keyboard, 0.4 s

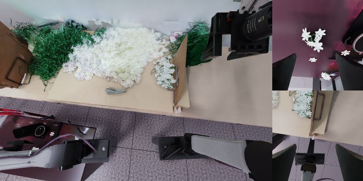R 266 245 235, -3 88 48, 100 0 6, 87. L -690 777 -95, -4 100 0, -9 0 100, 86. Camera 564, 2 91 41, 100 -2 0

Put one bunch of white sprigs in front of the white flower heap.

-
